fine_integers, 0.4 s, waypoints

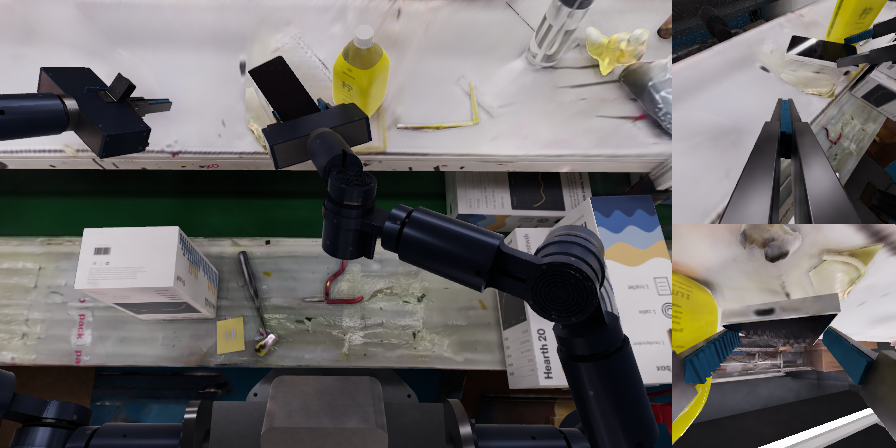R 574 60 523, 76 30 -58, -34 94 3, 79. L 544 282 582, 53 -53 -66, -70 -72 1, 0. Camera 74 -10 1261, 36 0 -93, 0 -100 0
57383,5962,52268,-3697,21626,2261,7932,54384,28192,58188,24086,-9732,10899,0

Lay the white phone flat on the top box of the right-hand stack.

55261,4762,53160,-3660,21632,2244,3873,54381,28165,58177,24086,-9728,10892,0
